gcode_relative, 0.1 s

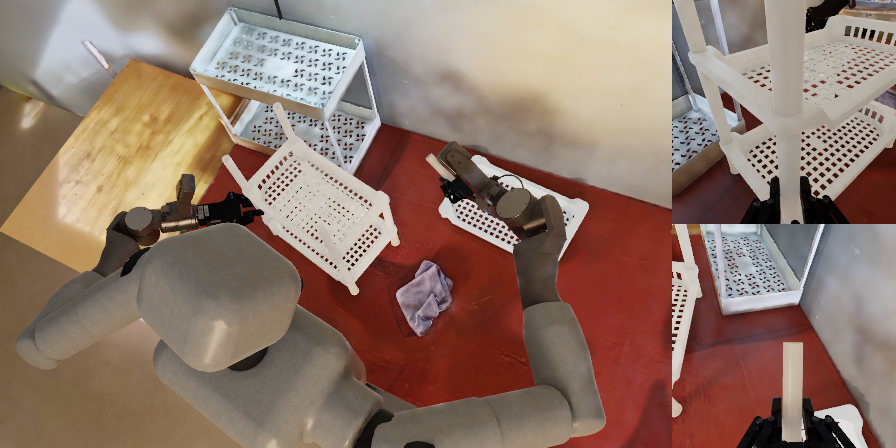R 530 6 154, 28 78 -55, 96 -22 17, 18. L 265 350 131, 70 -67 -26, -69 -72 0, 17. Camera 0 -347 1240, 25 41 -88, 57 -80 -20

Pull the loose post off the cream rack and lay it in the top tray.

T1 G91 G1 X14.3 Y-27.8 Z-17.8 A-5.1 B2.7 C-4.1 S11.6
T2 G91 G1 X0.0 Y0.0 Z0.0 A0.0 B0.0 C0.0 S9.5
